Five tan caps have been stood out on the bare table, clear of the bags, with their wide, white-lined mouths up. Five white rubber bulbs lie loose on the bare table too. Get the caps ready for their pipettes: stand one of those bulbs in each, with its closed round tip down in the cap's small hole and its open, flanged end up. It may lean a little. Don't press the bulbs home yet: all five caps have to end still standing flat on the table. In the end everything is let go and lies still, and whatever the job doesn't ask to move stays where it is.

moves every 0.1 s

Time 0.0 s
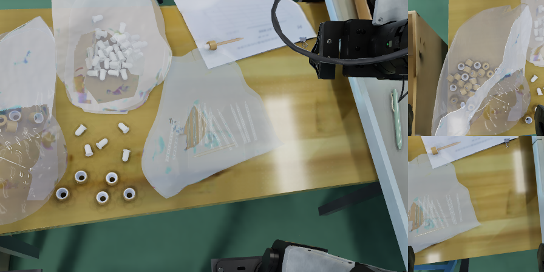C566 R564607328497589545600499507098 L418608317499588547600499506098

L509501501498504501478
L519503503496508502478
L531508505494513503467
L536512505492515503478
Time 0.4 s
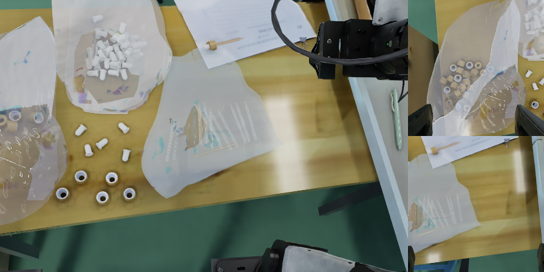C566 R564607328497589545600499507098 L425610319502590544600500494061

L529511502493512503488
L527515500493511503477
L528519500492511504477
L529524500492511504488
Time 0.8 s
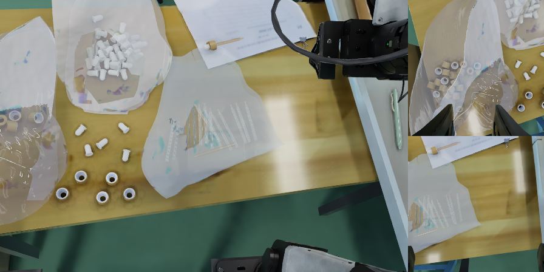C566 R564607328497589545600499507098 L436614320506593537598502479034

L530529503491511504500
L528531504492510504500
L527530506494510504500
L527533506494510504500
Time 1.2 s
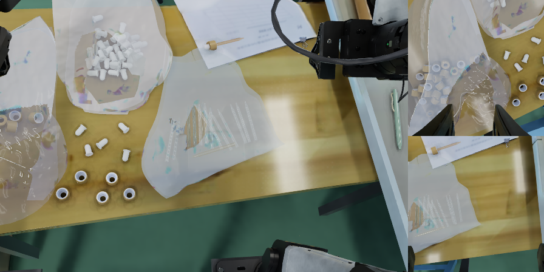C566 R564607328497589545600499507098 L447624321507596528593504464033

L525534506495510503500
L525534506495510503500
L523536506495510503500
L523537506495511503500
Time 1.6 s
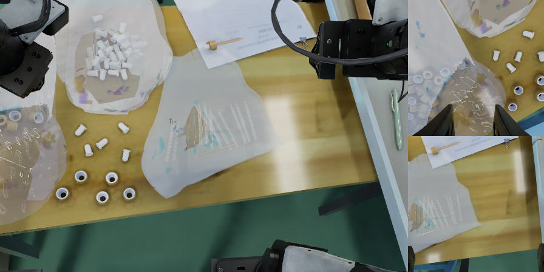C566 R564607328497589545600499507098 L455635323507597521589503454033

L521538505495511504500
L519539505495512504500
L518540505495512503500
L516541504495512503500
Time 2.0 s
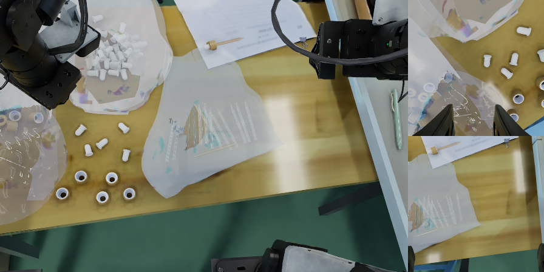C566 R564607328497589545600499507098 L462648324506599515583503444033

L515542503495513503500
L514543502495513503500
L512541501496512502500
L508530500497509502500
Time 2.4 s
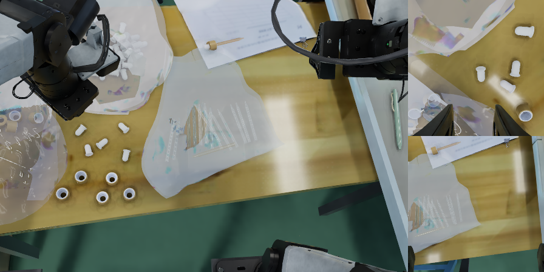C566 R564607328497589545600499507098 L465660325505599510577502436033

L505524500497508501500
L504521500497508501500
L502523498496508502500
L501523495496507502500
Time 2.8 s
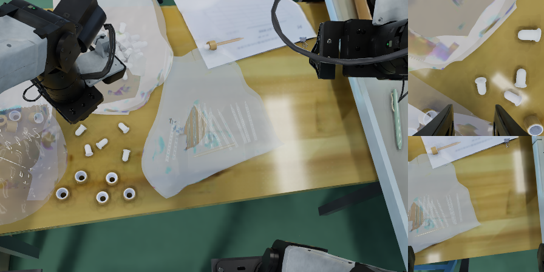C566 R564607328497589545600499507098 L467667327505600508572503430033

L501519495496506502500
L501515495497505501500
L501513496497504501500
L500514494496504502500
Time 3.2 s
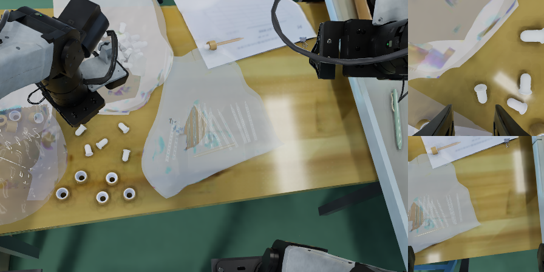C566 R564607328497589545600499507098 L467671327505600508569503428033

L500514494496504502500
L500514493495504502500
L499511492496503502500
L499508493496503501500
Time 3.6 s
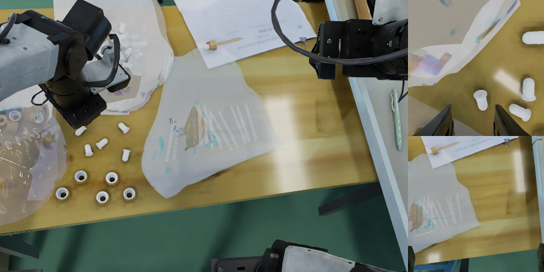C566 R564607328497589545600499507098 L468673327504600507568502427033

L498506492496502501500
L498505493496502501500
L498505492496501501500
L498505492496501501500
L498505492496501501500
L498505492496501501500
L498505492496501501500
L498505492496501501500
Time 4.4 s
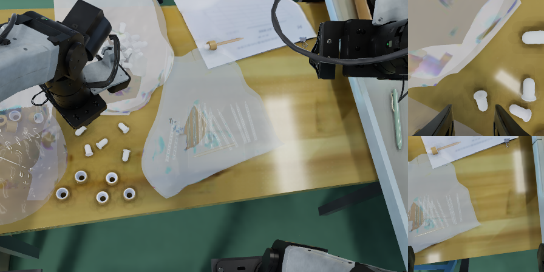C566 R564607328497589545600499507098 L468674327504600507567502426033

L498504493496501501500
L499503494497501501500
L499502494
L499501495
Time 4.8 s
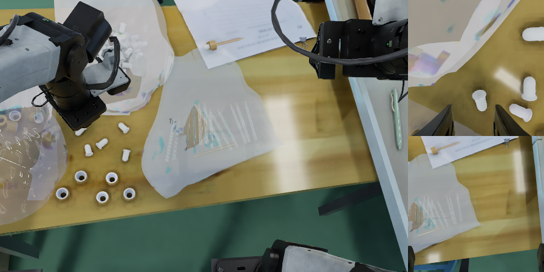C566 R564607328497589545600499507098 L467675327503600506567502425033

L499501495
L500500496
L500500496
L500499497
L500499497
L500499496
L500499497
L500500496
L500499496
L500500496
L500499497
L500505496498497500500
L500511495498495500500
L501511496498495500500
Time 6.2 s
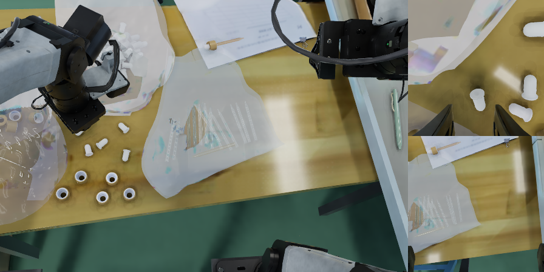C566 R564607328497589545600499507098 L467676325503600504567501426033

L502512498499496500500
L503509501501497499500
L502509501
L502507501
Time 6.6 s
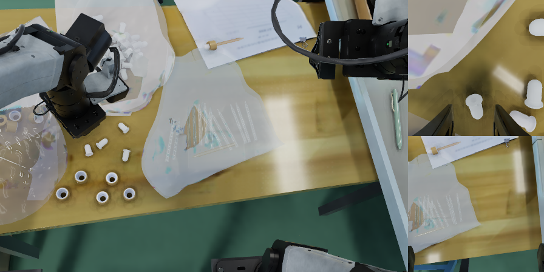C566 R564607328497589545600499507098 L467680325503600503568501427033

L502507502
L502508502
L502507501
L502505501
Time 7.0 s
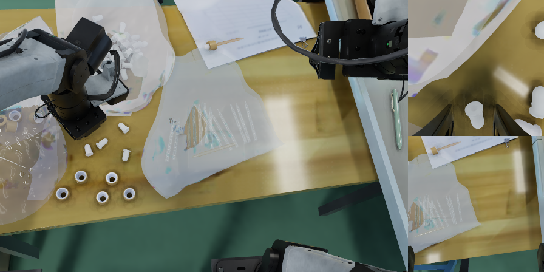C566 R564607328497589545600499507098 L467682325503600504568501427033

L502504502
L502503501
L502502500
hold
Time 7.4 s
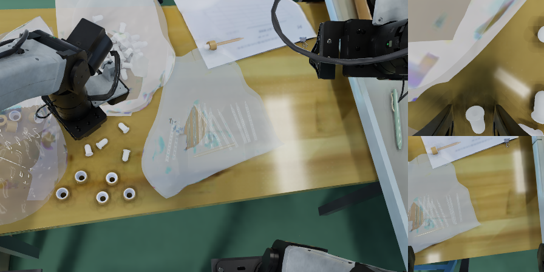C566 R564607328497589545600499507098 L467682325503600504568501427033

hold
hold
L501500500500499500475
L500500500500500500475
L499493500500501500488
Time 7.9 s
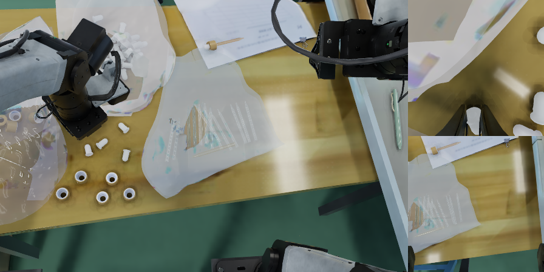C566 R564607328497589545600499507098 L467682325503600504569501427013

L499487500
L500482499503498498500
L501477500507496496500
L505470497513493493505
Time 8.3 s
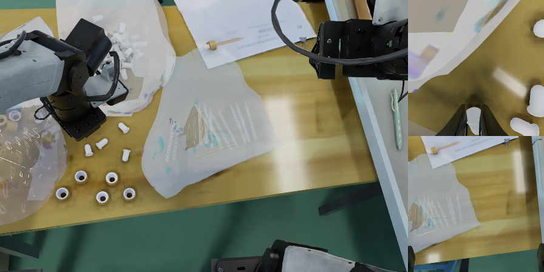C566 R564607328497589545600499507098 L467681324504600506570502429013

L507466494518490491500
L513466490521488489500
L515468489522487488500
L518472487523485488500
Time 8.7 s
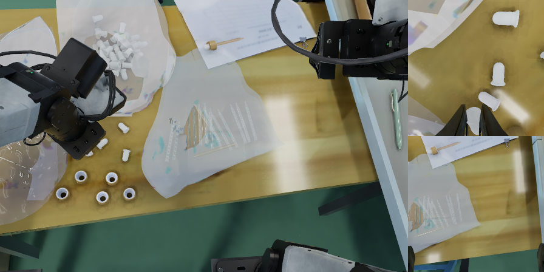C566 R564607328497589545600499507098 L470673316511597521576506435013

L518474486523484488500
L520476484523483488500
L520476483524482487500
L520478482524481487500
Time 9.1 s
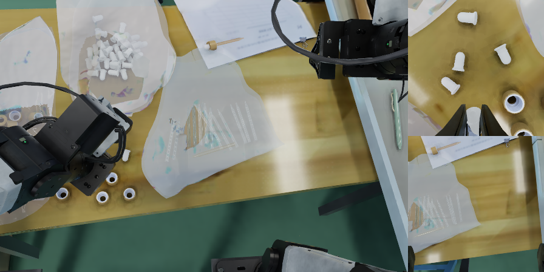C566 R564607328497589545600499507098 L477670304517590540582510443013

L519479481524479486500
L519480482524478485500
L517481482524477484500
L515483484525476484500
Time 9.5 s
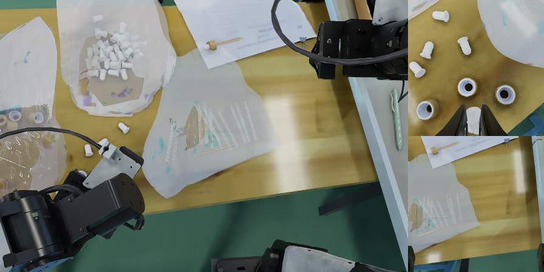C566 R564607328497589545600499507098 L485669292521580557587511452013

L512483486524476483500
L506484497520478486500
L503486499519479486500
L502487500519481487500
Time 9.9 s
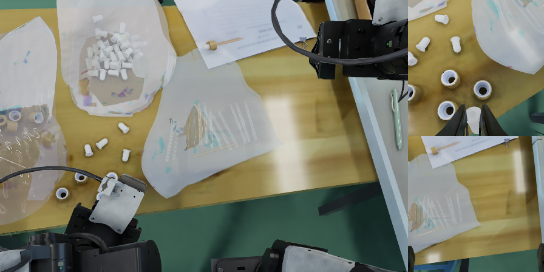C566 R564607328497589545600499507098 L489668285519568571594510467013

L505488496518484487500
L505487497517485487500
L505485500517486487500
L505484501516487488500
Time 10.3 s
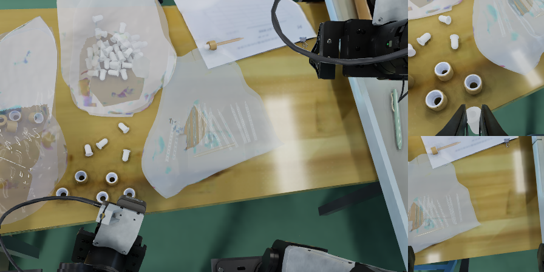C566 R564607328497589545600499507098 L491670281516557580597506477013

L504485501515489489500
L502484503513491491500
L501486504514491492500
L501488503516490492500
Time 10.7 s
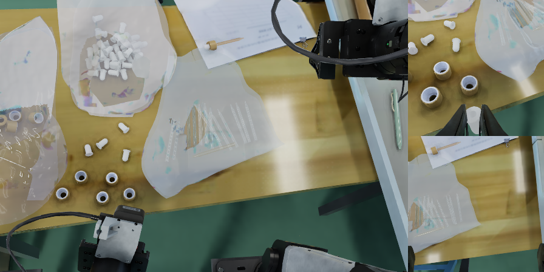C566 R564607328497589545600499507098 L492670280513549586599501485013

L501490502517491493500
L499489503514493494500
L498485505511495495500
L499483506509497496500
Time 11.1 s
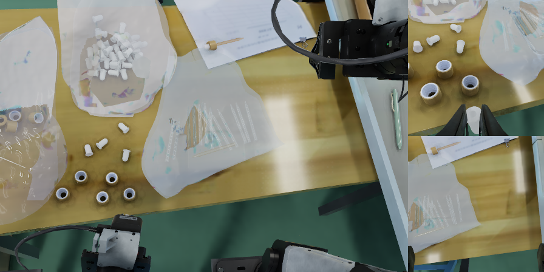C566 R564607328497589545600499507098 L492671280509542590600497491013

L500485505508499498500
L500487504507500500500
L500488504506500501500
L500488504506500501500
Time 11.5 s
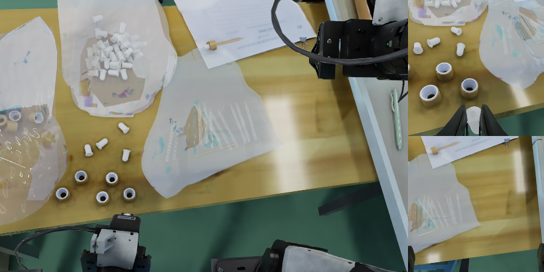C566 R564607328497589545600499507098 L492671280509541591600495492013

L500488504506500501500
L500488504506500502500
L500488504506500502500
L500488504506501502500
L500488504506501501500
L500489504506501501500
L500489504506500501500
L500489504506500501500
L500488504506501501500
L500489504506501502500
L500489504506501502500
L500489504506500501500
L500489504506500501500
L500489504506501501500
L500489504506501502500
L500489504506501502500
L500489504506501501500
L500488504506501501500
L502490515506500502500
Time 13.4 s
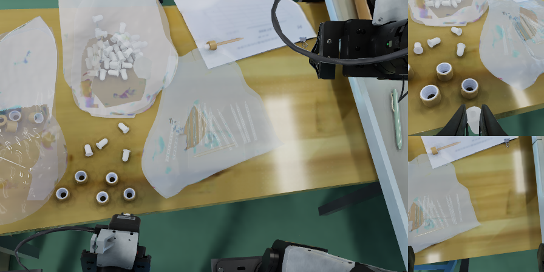C566 R564607328497589545600499507098 L492671280509541591600495492013

L503491523506500502500
L504492527506500502500
L506490525506501502500
L510488520506502501500
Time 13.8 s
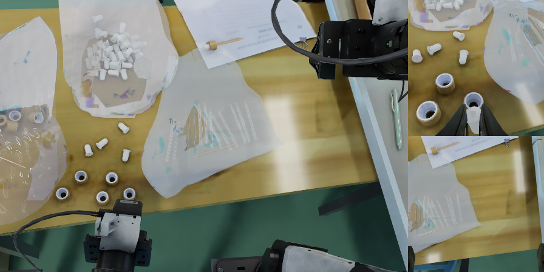C566 R564607328497589545600499507098 L492672287507541591600498493013

L509487518506502500500
L507488516506501500500
L506488514505501500500
L505488511505500500500
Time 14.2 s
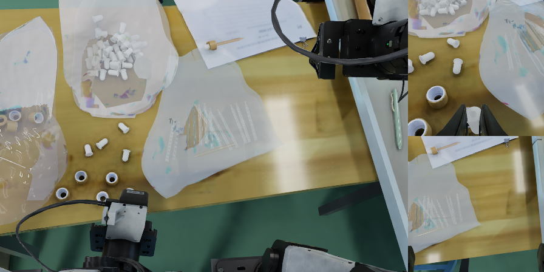C566 R564607328497589545600499507098 L494672291508540591600499492013

L503489511504500500500
L502490512504500500500
L501491512504499501500
L501491509503499500500
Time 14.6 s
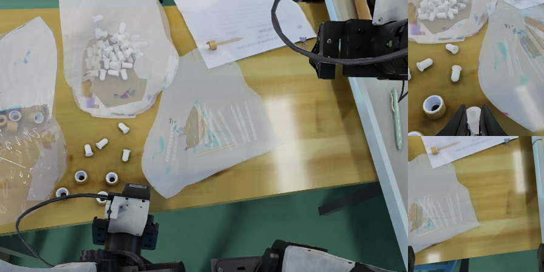C566 R564607328497589545600499507098 L494672293508538592600499492013

L502491505503500500500
L501492504
L500492504
L499493504
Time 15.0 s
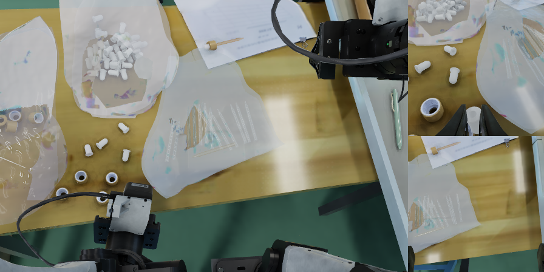C566 R564607328497589545600499507098 L495672293508538592600500491013

L498493504
L498493504
L498493504
L498493504
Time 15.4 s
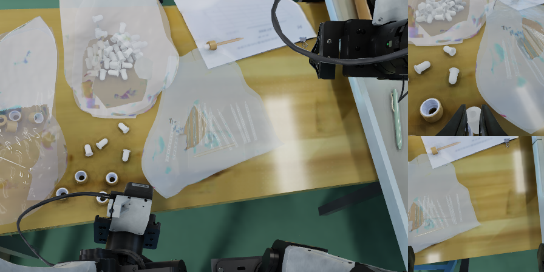C566 R564607328497589545600499507098 L495672293508538592600500491013

L498493504
L498493503
L499493502
L499495501
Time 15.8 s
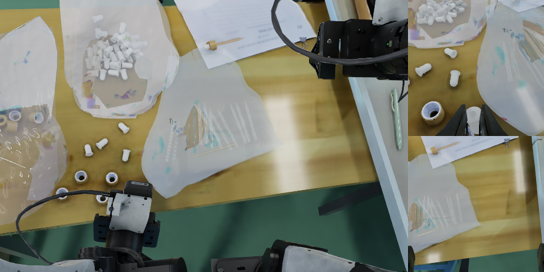C566 R564607328497589545600499507098 L495671294508538592600500491013

L499496501
L499496501
L499496501
L499496501
L499496501
L499496501
L499496501
L499496501
L499496501
L499496501
L500497501
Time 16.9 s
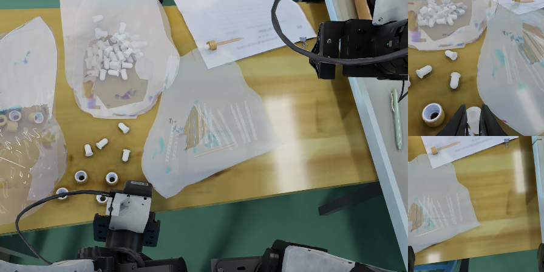C566 R564607328497589545600499507098 L495670294508537593600500491013

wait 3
L499505500500500502500
L497510499500500505500
L495515499499500507500
L494519499499500509500
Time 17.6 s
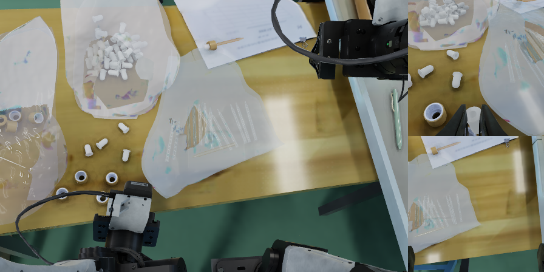C566 R564607328497589545600499507098 L494671294507537593600502492013

L494520499499500509500
L494519499499500509500
L494516499499500507500
L495513499499500506500
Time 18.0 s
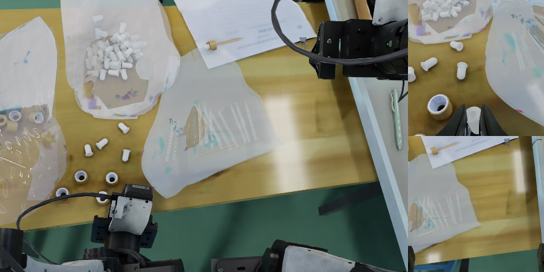C566 R564607328497589545600499507098 L492675294504538593599509492013

L497509499499500504500
L497508499499500504500
L498507499499500503514
L498507499499500503514
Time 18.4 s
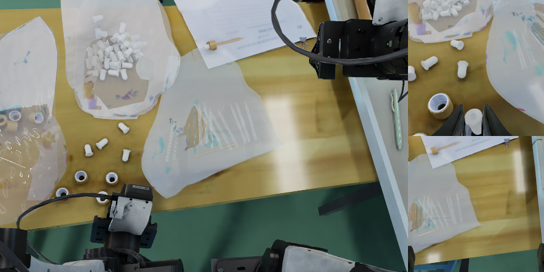C566 R564607328497589545600499507098 L492676294504538593599510492021

L498507499499500503510
L498507499499500503500
L498507499499500503500
L498505499
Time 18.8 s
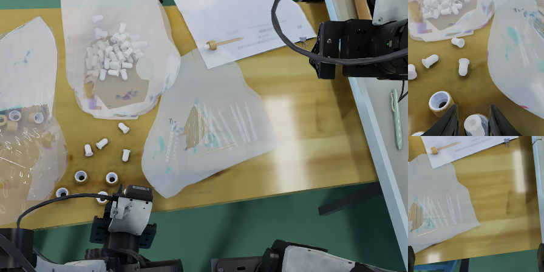C566 R564607328497589545600499507098 L492677294503538592599512492026

L502497500500500499500
L505490500500500495500
L507485500500500492500
L509480500501500490500
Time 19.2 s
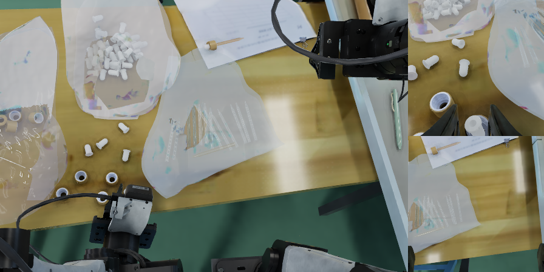C566 R564607328497589545600499507098 L492676294504538593599510492026

L507480501499496490500
L505482502496492492500
L502482506493486492505
L497482510490481492505
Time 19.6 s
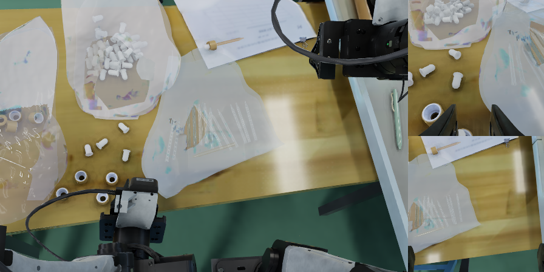C566 R564607328497589545600499507098 L496670296499539592600501500029

L491487515488478493500
L487492517486478494500
L484499519485478496500
L484503520484478497500
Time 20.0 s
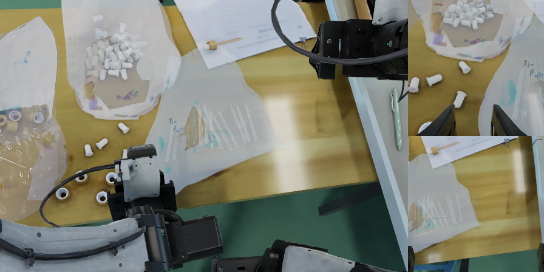C566 R564607328497589545600499507098 L495664304483548586597493524030

L487505521483478497500
L488506522483478496500
L489508521483478495500
L489510520483478495500
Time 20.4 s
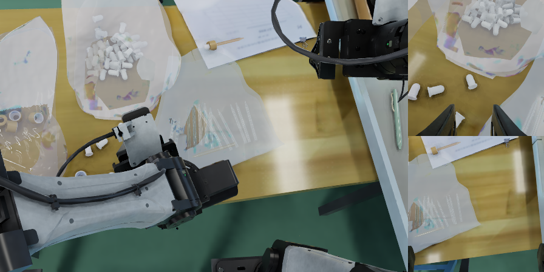C566 R564607328497589545600499507098 L493664314467560573588491547030

L491513517483478495500
L492514513484480495500
L493512505487485496500
L493512500487486496500
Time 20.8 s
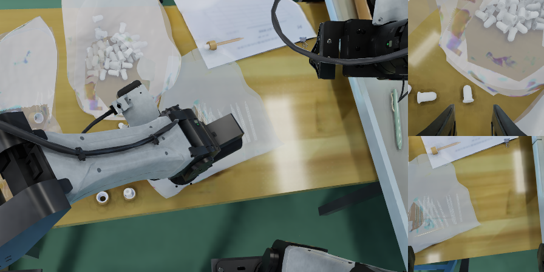C566 R564607328497589545600499507098 L492667322458569559577492564030

L495512499488487497500
L496512501489486496500
L495511498490489497500
L495510495490489498500
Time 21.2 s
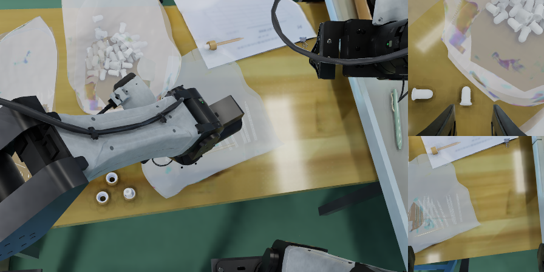C566 R564607328497589545600499507098 L491669324454574549568494573030

L496510494490489497500
L497511495490488497500
L496513494490488497500
L496510493491490498500
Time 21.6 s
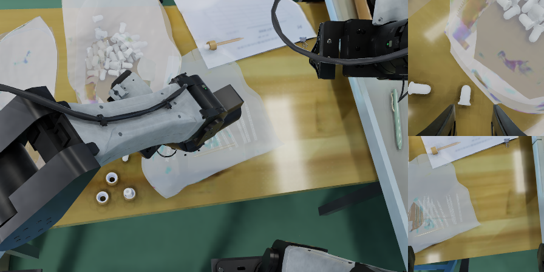C566 R564607328497589545600499507098 L491672325452578541561496579030

L497507492493493499500
L497504491494496500500
L497502492495497500500
L497502492495498500500
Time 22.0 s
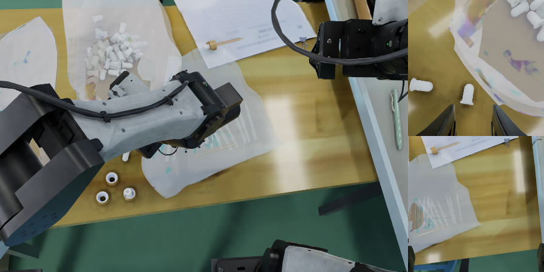C566 R564607328497589545600499507098 L491673325452579538558497581030

L498502493496498500500
L498502493496498500500
L498502494496498500500
L498502494496498500500
L498502493496498500500
L498502493496498500500
L498502493496498500500
L498502494495498500500
L498502494495498500500
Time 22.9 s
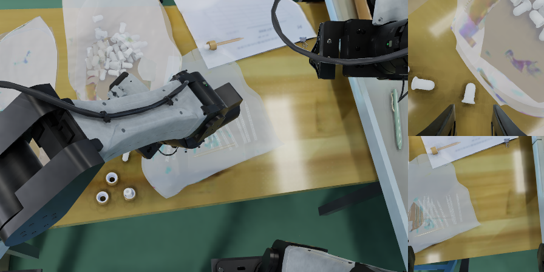C566 R564607328497589545600499507098 L491673324452579537558497582030

L498502495496499500500
L498502495497499500500
L498502496497499501500
L498502496497499501500
L498502496497499501500
L498502496
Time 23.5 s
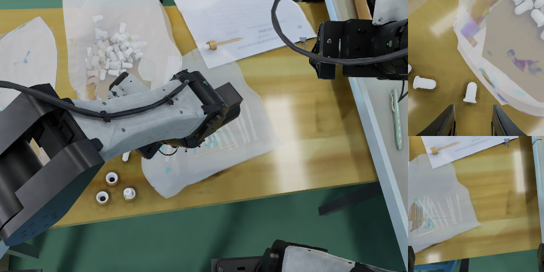C566 R564607328497589545600499507098 L491673324451580536557498582030

L498502496
L498502497
L499502497
L499501497
L499501497
L499501498
L498508499
L497513500498498500500
L497513500
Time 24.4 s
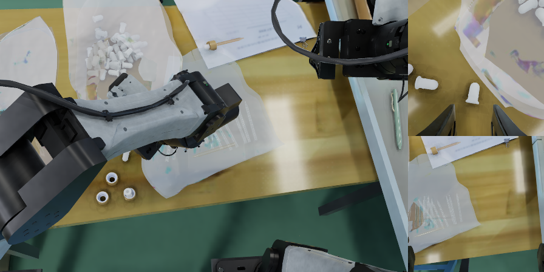C566 R564607328497589545600499507098 L490674324450580535557500582030

L496516500
L496516500
L496516500
L497514501
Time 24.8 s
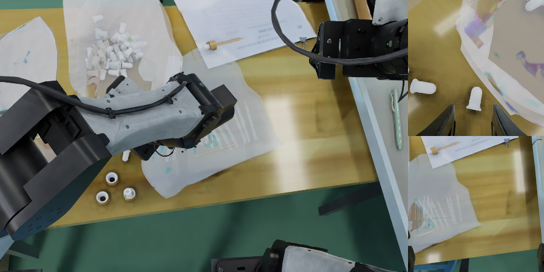C566 R564607328497589545600499507098 L489677324450580534556500583030

L497514501
L497514501
L497513500
L498512500
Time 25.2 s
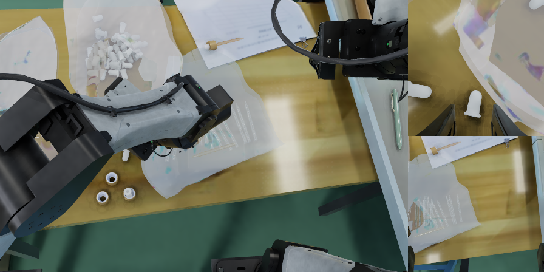C566 R564607328497589545600499507098 L488679325450580534555499583030

L498511500
L498510499
L498508499
L498507498
